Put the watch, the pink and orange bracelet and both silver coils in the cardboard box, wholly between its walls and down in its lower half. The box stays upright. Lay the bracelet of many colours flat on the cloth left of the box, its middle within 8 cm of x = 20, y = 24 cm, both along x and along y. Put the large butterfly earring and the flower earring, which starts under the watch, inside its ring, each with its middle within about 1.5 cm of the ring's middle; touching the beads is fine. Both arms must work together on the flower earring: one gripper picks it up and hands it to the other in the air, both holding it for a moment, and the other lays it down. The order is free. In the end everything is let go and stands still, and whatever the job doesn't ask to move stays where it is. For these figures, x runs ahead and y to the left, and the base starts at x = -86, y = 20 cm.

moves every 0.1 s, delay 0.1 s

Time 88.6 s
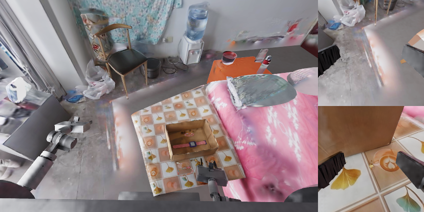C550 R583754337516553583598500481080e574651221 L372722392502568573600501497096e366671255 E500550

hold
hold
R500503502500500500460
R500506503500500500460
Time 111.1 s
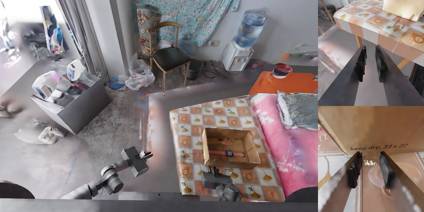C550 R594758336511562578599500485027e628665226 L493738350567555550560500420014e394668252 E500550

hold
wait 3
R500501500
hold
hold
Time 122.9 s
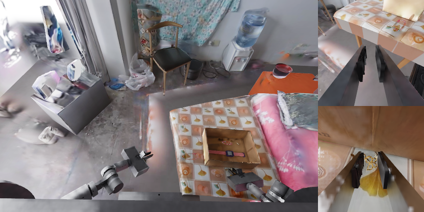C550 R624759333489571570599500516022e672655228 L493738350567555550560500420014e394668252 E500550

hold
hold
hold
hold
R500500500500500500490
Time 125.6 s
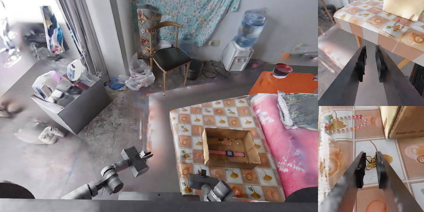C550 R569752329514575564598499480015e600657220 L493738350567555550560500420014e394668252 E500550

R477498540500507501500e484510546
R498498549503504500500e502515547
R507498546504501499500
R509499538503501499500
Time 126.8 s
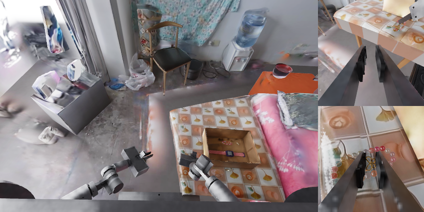C550 R564757356519575563596500471015e593663251 L493738350567555550560500420014e394668252 E500550

R500500500500500500514
R500500500500500500512
R500489499
R500479499
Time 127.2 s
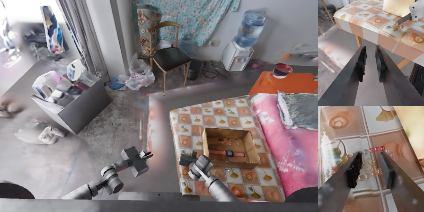C550 R564756356519575563596500471028e594663249 L493738350567555550560500420014e394668252 E500550

R494479477503495500500
R488481455506491500500e523500451
R499491444506490499500e535499447
R510497442508489498500
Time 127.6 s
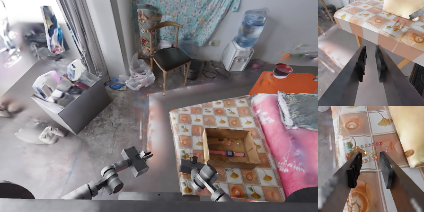C550 R562747344513571569598501480027e600662234 L493738350567555550560500420014e394668252 E500550

R535502459506494498500
R557504478504499499500
R565503489503502499500
R566504495502503499500
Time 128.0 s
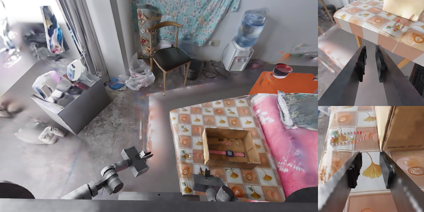C550 R579747329510564576599501486027e619661218 L493738350567555550560500420014e394668252 E500550

R565503498502503499500
R565503498502503499500
R561504500503503500500
R558505501503502499500
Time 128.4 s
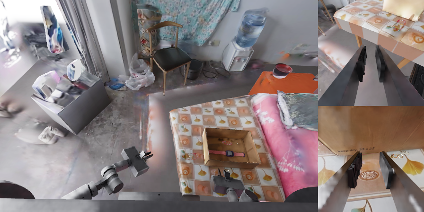C550 R607748328514561578598501482027e636659213 L493738350567555550560500420014e394668252 E500550

R545508504503501499500
R533512508503501499500
R521509508
R512506506
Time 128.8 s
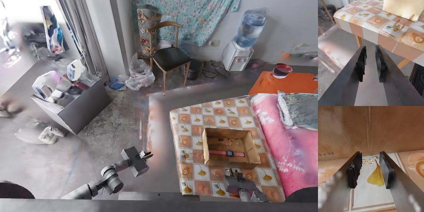C550 R625752330516558580598500480027e646658214 L493738350567555550560500420014e394668252 E500550

R506503503
R502500501
hold
hold
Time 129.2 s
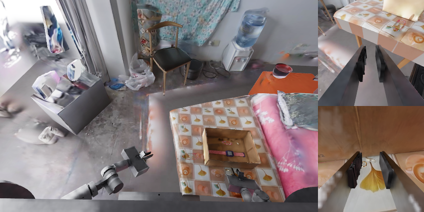C550 R628753331516558580598500480027e647659216 L493738350567555550560500420014e394668252 E500550

hold
R500502503
R501504506501500500500
R502506509
R501508511501501500500
R501508508
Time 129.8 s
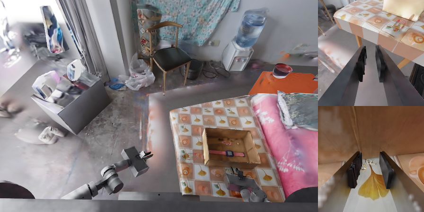C550 R628755334517557581598500480027e646660218 L493738350567555550560500420014e394668252 E500550

R500508503
R500506501
R499504501
hold
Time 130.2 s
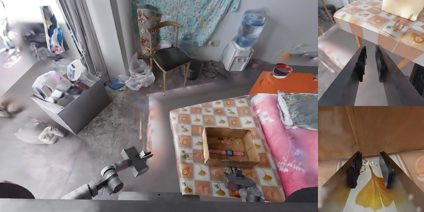C550 R628758335517556581598500479027e645661221 L493738350567555550560500420014e394668252 E500550

hold
R500500500 B500500500
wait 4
R500501500
hold
hold
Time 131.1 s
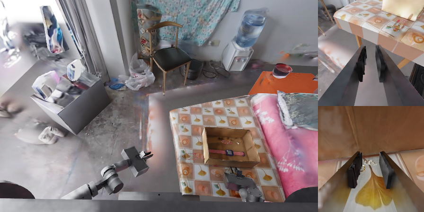C550 R628758335517556581598500479027e645661221 L493738350567555550560500420014e394668252 E500550

hold
hold
R500501500499500500488
R500501500499500500488
hold
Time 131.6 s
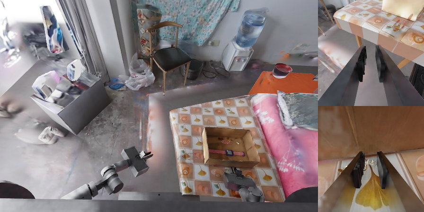C550 R628758335517557580598500479019e645661221 L493738350567555550560500420014e394668252 E500550

hold
hold
R500500500500500500507
hold
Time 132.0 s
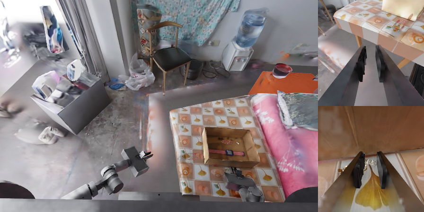C550 R628758335517557580598500479019e645661221 L493738350567555550560500420014e394668252 E500550

hold
hold
R500492498
R499485495501500499500
R502471491504501499500
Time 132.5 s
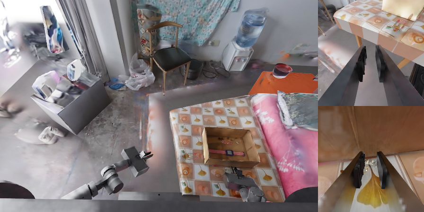C550 R628756335517557581598500479019e646660219 L493738350567555550560500420014e394668252 E500550

R503458490505500499500
R506453490505503499500
R510451492505508499500
R511451496505510499500
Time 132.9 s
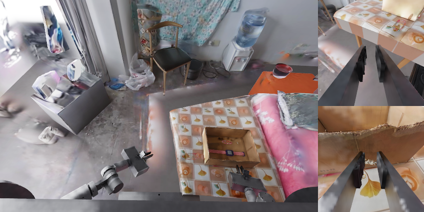C550 R630737331522550584597500475019e647655210 L493738350567555550560500420014e394668252 E500550

R512450499505511498500
R515467518505511498500
R519485537506511498500
R519497546505511498500
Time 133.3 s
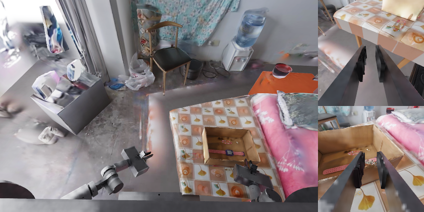C550 R637720336538542582591499459018e641655208 L493738350567555550560500420014e394668252 E500550

R517506549503511499500
R517512548501512500500
R517516547500512501500
R516522545499511501500
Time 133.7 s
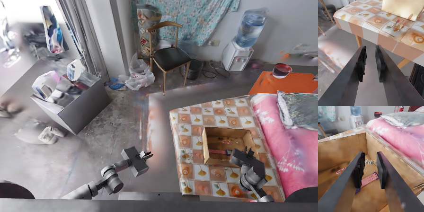C550 R646724356553539575582499443018e631664228 L493738350567555550560500420014e394668252 E500550

R515527542498511502500
R514529538498511504500
R513531535497511504500
R510530527496509504500
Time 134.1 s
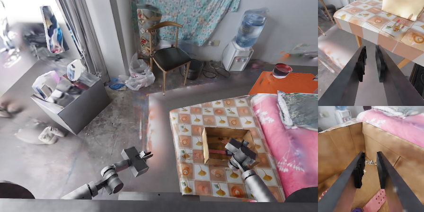C550 R653738373563545564571500430018e623669253 L493738350567555550560500420014e394668252 E500550

R506529520496508505500
R504524512497505504500
R503519508498503503500
R502514505
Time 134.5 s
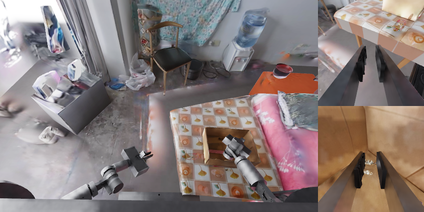C550 R655750380566552554564500423018e619668270 L493738350567555550560500420014e394668252 E500550

R501508504
R501503501
hold
hold
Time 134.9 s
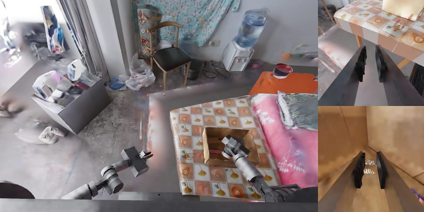C550 R655753381566553553563500422018e619668275 L493738350567555550560500420014e394668252 E500550

hold
R500500500500500500517
R500500500500500500517
R500492499
R500484497
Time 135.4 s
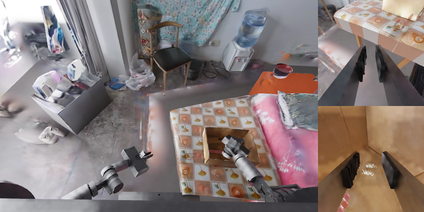C550 R656752381566553553563500422034e619668273 L493738350567555550560500420014e394668252 E500550

R496472490498497502500
R493460486497495503500
R485460479493489506500
R475463474489482509500
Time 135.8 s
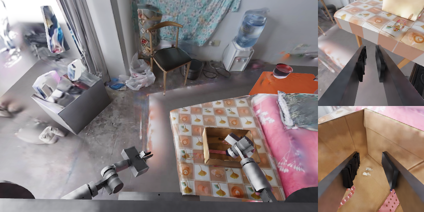C550 R652738377560558555569499427034e620669260 L493738350567555550560500420014e394668252 E500550

R477468475489483508500
R480472478490484507500
R483476483492487507500
R487481487494490505500
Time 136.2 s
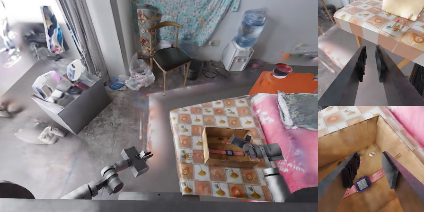C550 R642724367536574557585499448034e629668244 L494738350567555550560500420014e394668252 E500550

R492487492496492503500
R495492495497495502500
R498496497
hold
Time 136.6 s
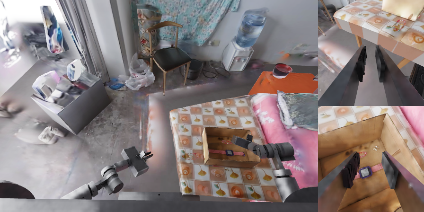C550 R638719363527579555590500457034e635668243 L493738350567555550560500420014e394668252 E500550

hold
hold
hold
hold
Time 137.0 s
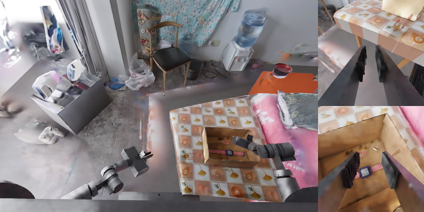C550 R638719363527579555590500457034e635668243 L493738350567555550560500420014e394668252 E500550

hold
hold
hold
hold
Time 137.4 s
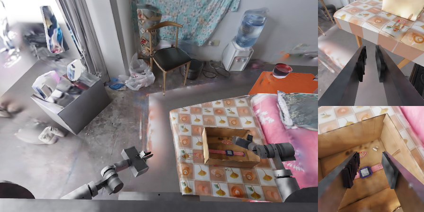C550 R638719363527579555590500457034e635668243 L493738350567555550560500420014e394668252 E500550

hold
hold
hold
hold
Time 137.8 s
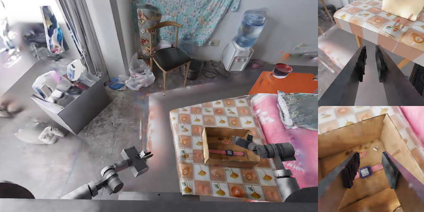C550 R638719363527579555590500457034e635668243 L493738350567555550560500420014e394668252 E500550

done
